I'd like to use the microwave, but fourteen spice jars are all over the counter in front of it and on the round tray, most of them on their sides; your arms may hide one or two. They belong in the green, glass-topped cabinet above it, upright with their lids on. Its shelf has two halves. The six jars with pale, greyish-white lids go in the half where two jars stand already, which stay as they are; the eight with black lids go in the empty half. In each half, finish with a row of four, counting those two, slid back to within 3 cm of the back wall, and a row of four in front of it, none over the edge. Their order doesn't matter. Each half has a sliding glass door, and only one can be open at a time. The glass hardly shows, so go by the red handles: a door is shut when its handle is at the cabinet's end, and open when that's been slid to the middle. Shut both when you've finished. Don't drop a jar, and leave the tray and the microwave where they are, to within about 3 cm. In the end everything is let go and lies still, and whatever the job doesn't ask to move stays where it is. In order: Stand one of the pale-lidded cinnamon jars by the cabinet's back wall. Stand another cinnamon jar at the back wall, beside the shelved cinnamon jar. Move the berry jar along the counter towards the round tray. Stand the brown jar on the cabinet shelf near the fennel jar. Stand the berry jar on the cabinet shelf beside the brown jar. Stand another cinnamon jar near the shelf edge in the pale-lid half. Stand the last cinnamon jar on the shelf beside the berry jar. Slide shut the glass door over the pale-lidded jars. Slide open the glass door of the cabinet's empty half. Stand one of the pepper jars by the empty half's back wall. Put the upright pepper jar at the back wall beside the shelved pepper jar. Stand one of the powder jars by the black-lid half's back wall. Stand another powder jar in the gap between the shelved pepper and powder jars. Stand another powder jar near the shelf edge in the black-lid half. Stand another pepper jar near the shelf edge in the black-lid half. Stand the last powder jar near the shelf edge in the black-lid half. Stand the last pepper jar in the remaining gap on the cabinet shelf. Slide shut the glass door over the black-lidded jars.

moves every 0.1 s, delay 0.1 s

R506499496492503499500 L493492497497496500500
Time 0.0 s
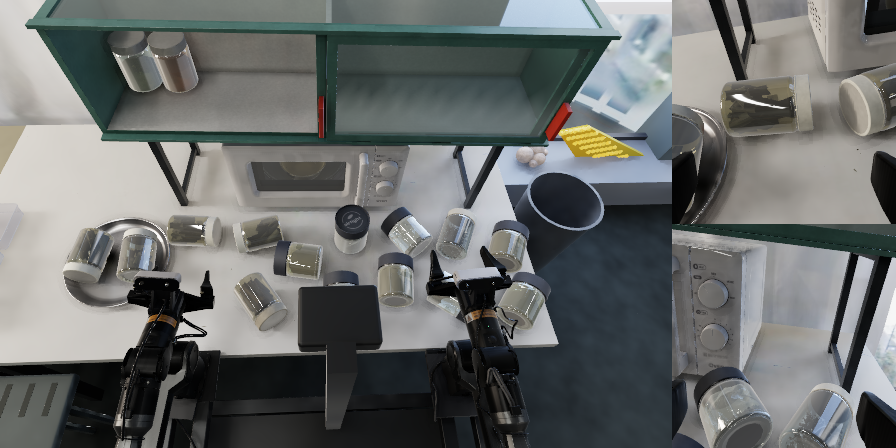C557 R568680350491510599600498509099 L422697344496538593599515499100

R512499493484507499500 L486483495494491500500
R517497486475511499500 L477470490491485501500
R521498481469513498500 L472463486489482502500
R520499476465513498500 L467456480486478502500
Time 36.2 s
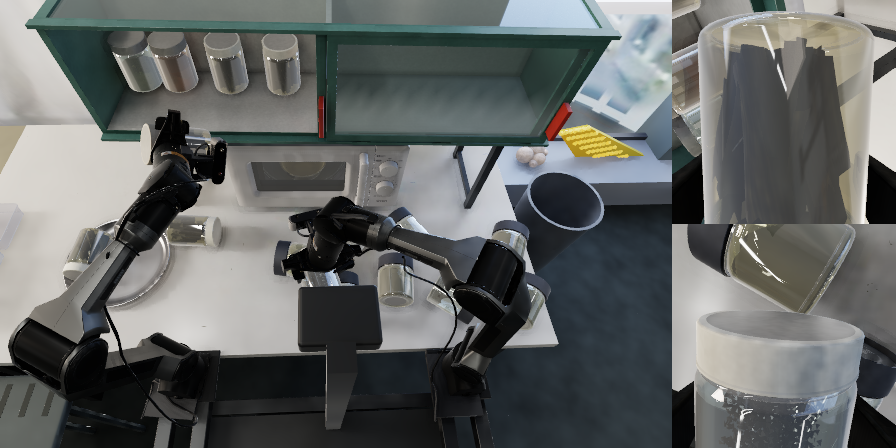C557 R494695343485599502594514530079 L423643389463545581476580445079

R456521479502490495490 L483480518497509529490
R448531475503487493490 L482478519496509532490
R450539478505487492490 L482480520495508533490
R454542483507488491490 L482482521494508534490
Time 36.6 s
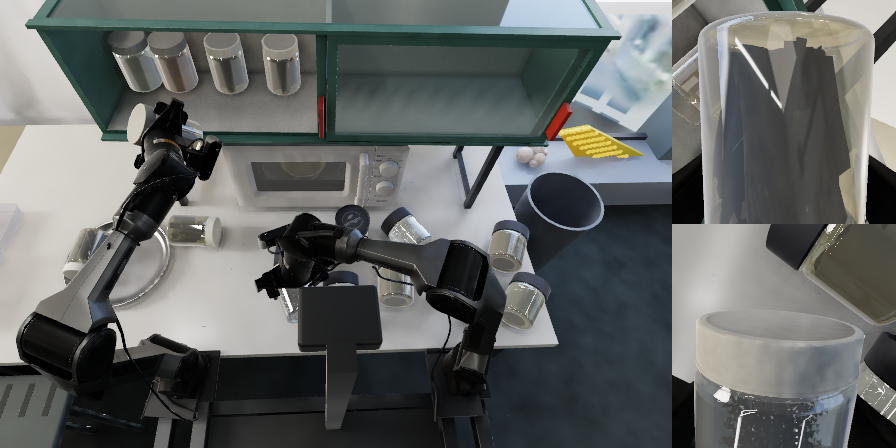C557 R478703334489599502590509543079 L418636395458536583446564445079

R467540491507492493490 L481486523493507534490
R478536497506495495490 L482488524492507533490
R491530502504498497490 L481492527490507533490
R495524504 L481494529489506533490
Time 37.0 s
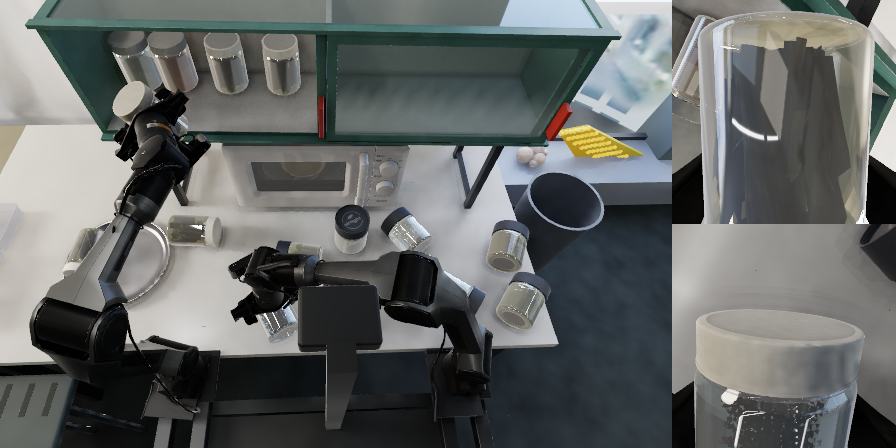C557 R469715329496600506586501551079 L412633404454528584423534446079

R498519505 L479499534489506530490
R500518504 L477503537488505528490
R501514503501500499506 L476504540492504518490
R502510503 L476503541496502510490
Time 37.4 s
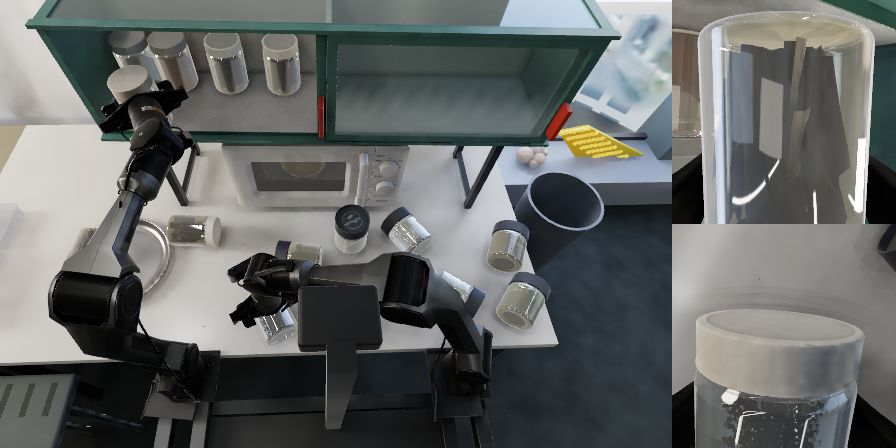C557 R468719330495600507586501550079 L405634416452525584414502449079

R502507503501499499514 L480504535499501504490
R502507503 L484507528
R502507503501499499514 L490509516
R503507502501500499507 L495509507
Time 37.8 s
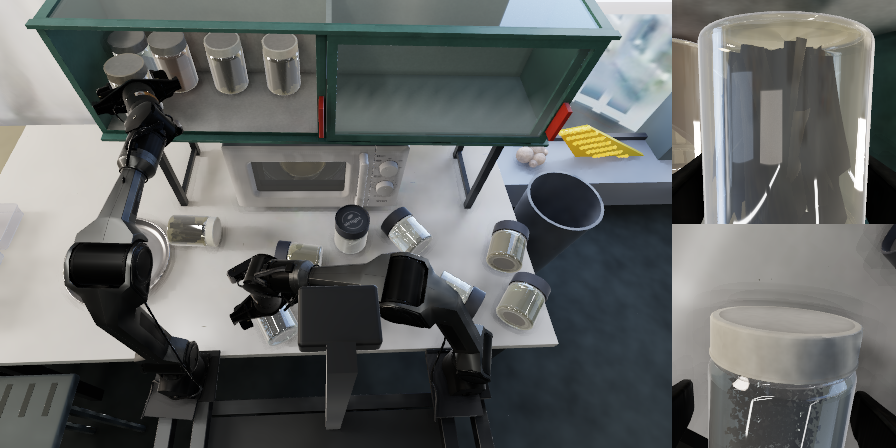C557 R468719330494600507586502550095 L399637427452525584413499450079

R503506502 L498505502501500499506
R503505502 L499502500
R501503501 L498503499
R501502501 L498504498
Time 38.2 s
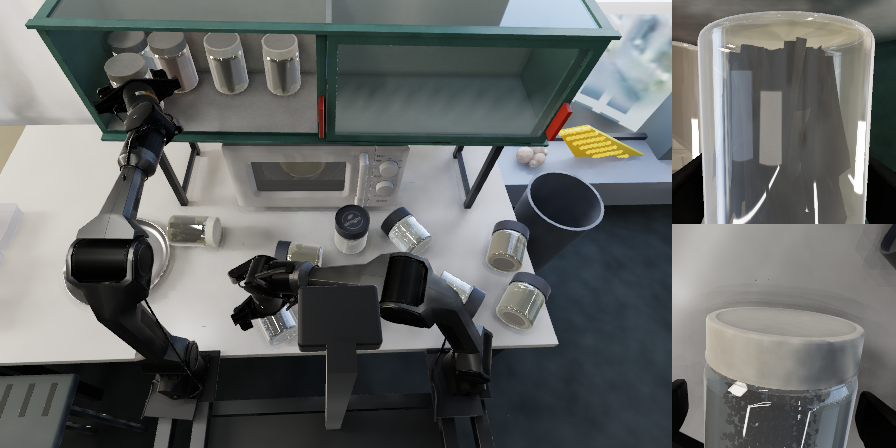C557 R468720330495600507586501551098 L399637428452524585413500451079

L498504498
L498504498498499501514
L498503498
L498501498499499501515
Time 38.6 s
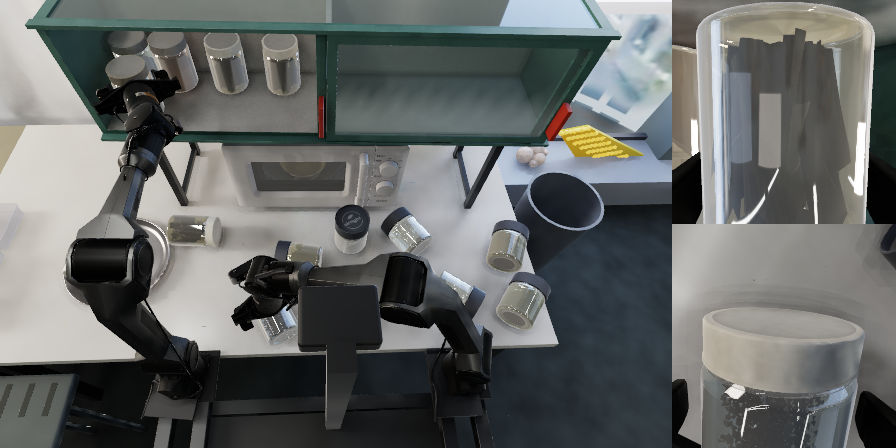C557 R469720330495600508586500551098 L399638428452524585413500451091

L499502498499499500508
L499502498
L499501499
hold
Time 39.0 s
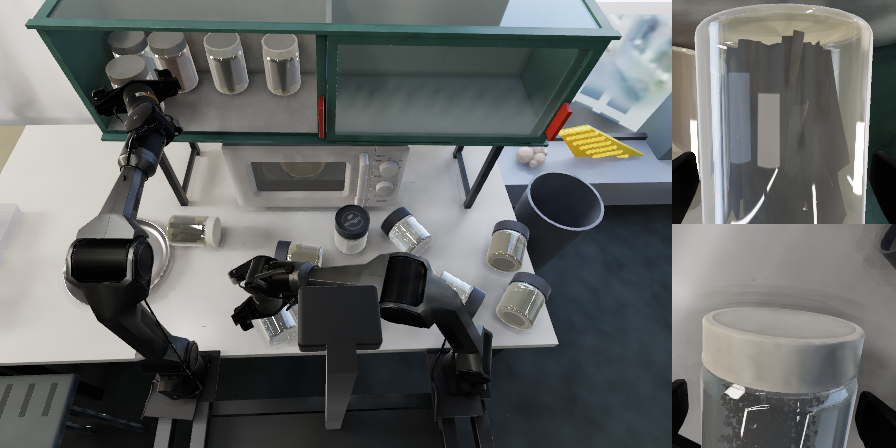C557 R469720330495600508586500551098 L399638427452524584413500450098

hold
hold
hold
hold
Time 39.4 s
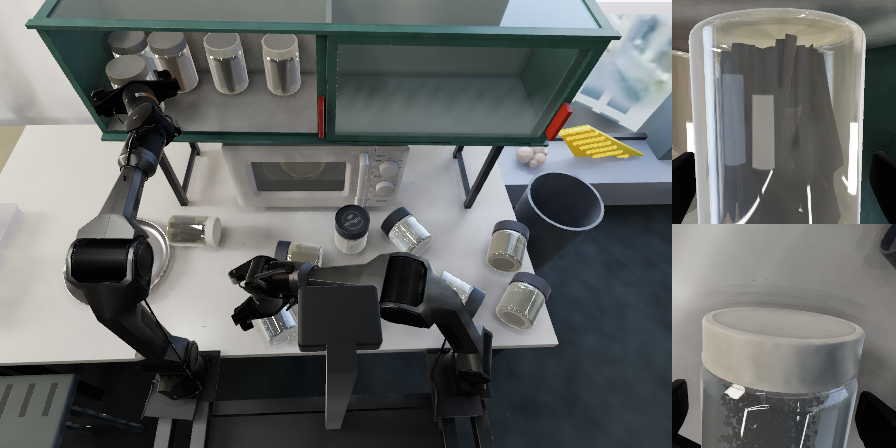C557 R469720330495600508586500551098 L398638427451525584413499450098

hold
hold
hold
R501487499 L506496488
R502474498 L512493476
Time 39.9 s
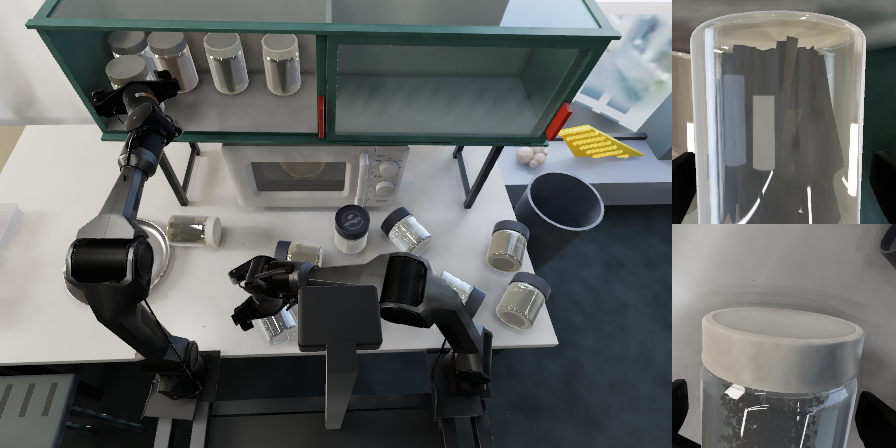C557 R469720330495600508586500551098 L398638427451525584414499450098

R505460497500500502500 L520493462499500499500
R507448496501500504500 L527492455499500498500
R519447499499501506500 L534506450496501491500
R531451503496503507500 L538521447493501484500
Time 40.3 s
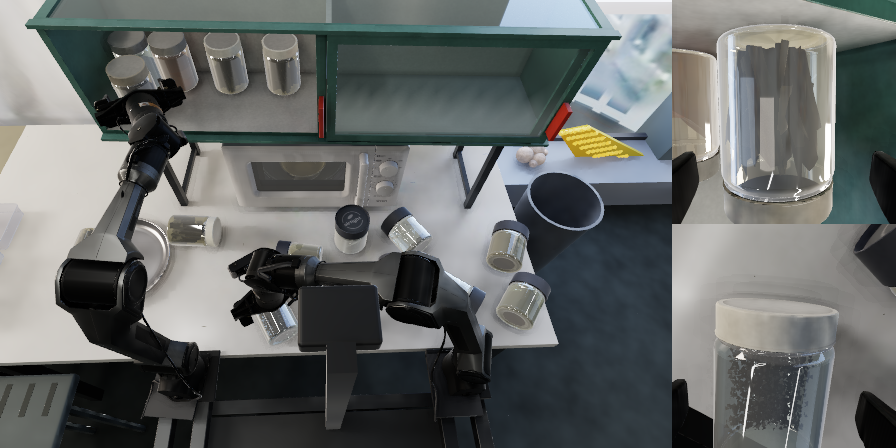C557 R471708330492599508587502550098 L406636413452527583414500450098

R549457507494505507500 L542538446489502478500
R561462508492506507500 L544547446486503476500
R567465509494507508500 L545551447483503475500
R568467509495507509500 L546553447482504476500
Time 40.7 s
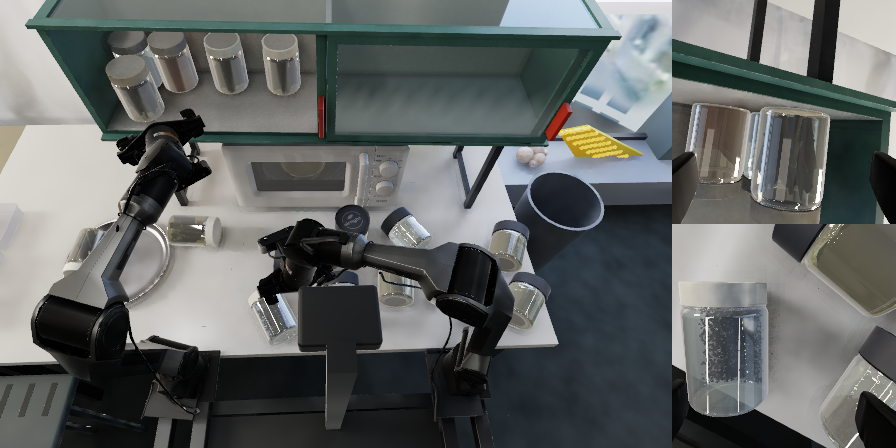C557 R489694336485599503590512542098 L421648396464550579414515451098

R568469509499508510500 L546553447480504477500
R568470509501509510500 L545554446478505479500
R568471509506511511500 L545553445477505481500
R569471509509512511500 L545553444475506483500
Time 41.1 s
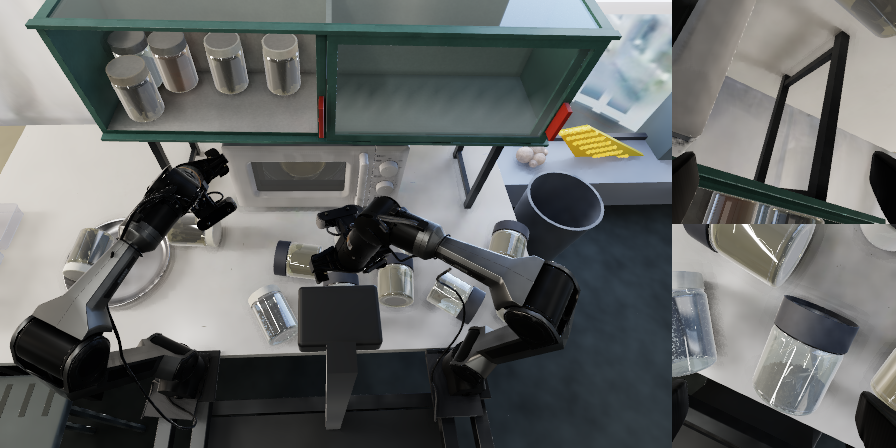C557 R513684341475596507593522529098 L436665379483573566417525451098

R569471508514513509500 L544552443474506485500
R569471509518514508500 L544552442473506486500
R568472507522515504500 L543551441471506488500
R568473507524516501500 L543550439470506489500
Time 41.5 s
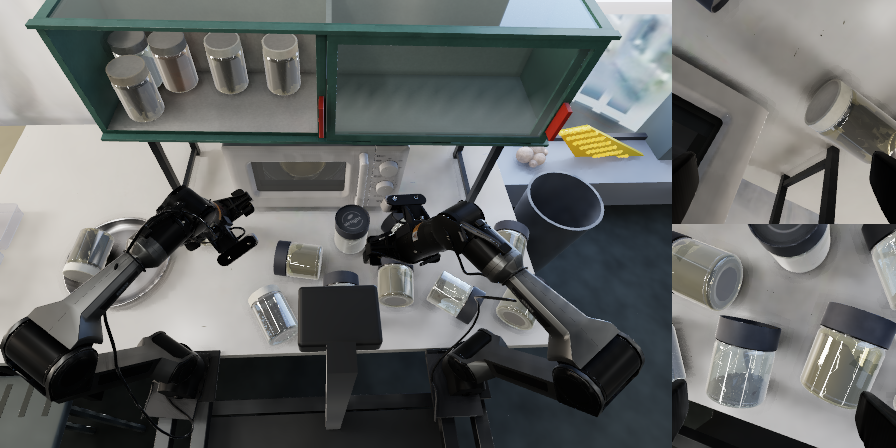C557 R537675346469590530595528516098 L451681361500591542417523450098

R564474506525518497500 L542548438469505492500
R563474507526518494500 L540549437468505494500
R561474506526519491500 L534544443470503497500
R560474505525519488500 L528538449473502498500
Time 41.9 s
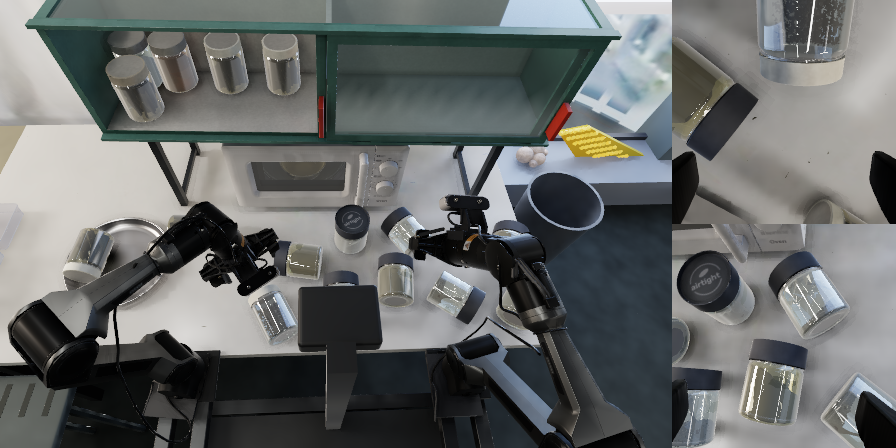C557 R559668349482578560598522500098 L465696343511599511415515449098

R558474502523520485500 L517524468482500499500
R558474501521521483500 L507513482491500500500
R555474499518520483500 L502507492496500501500
R553475498516520483500 L500506495
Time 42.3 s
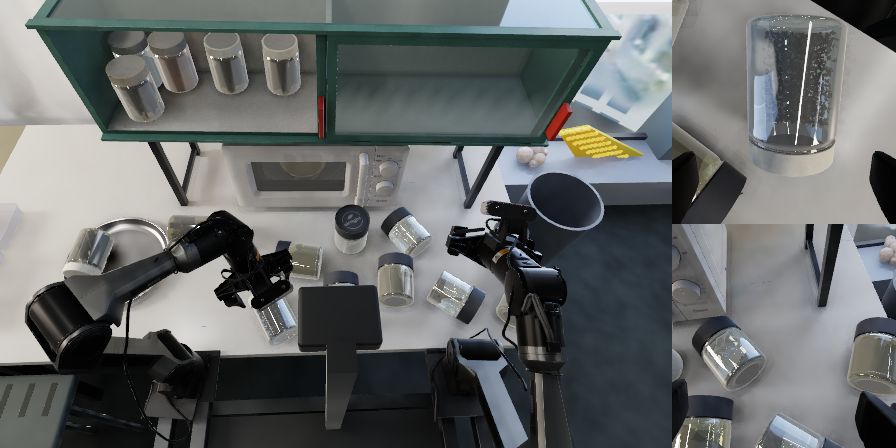C557 R578661350512562578598508479098 L469700336513599498415510448098

R534482499511512489500 L499505495
R516488500506505494500 L499505495
R504493500503501498500 L499504496
R499495500502499499500 L499503497
